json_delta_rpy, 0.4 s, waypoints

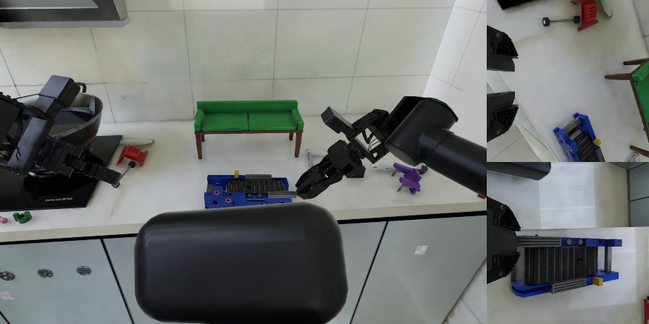R 534 -181 64, 6 68 -73, 100 -8 1, 0. L 483 272 174, 55 -32 -77, -50 -86 0, 25. Camera -67 20 562, 83 -7 -55, -8 -100 0

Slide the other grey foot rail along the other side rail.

{"right": {"position": {"x": 0.7, "y": 8.0, "z": -2.0}, "rotation": {"roll": 0.2, "pitch": 0.1, "yaw": 0.3}}, "left": {"position": {"x": -0.2, "y": 0.5, "z": -0.9}, "rotation": {"roll": -0.2, "pitch": 0.1, "yaw": -0.5}, "grip": 0.32}}
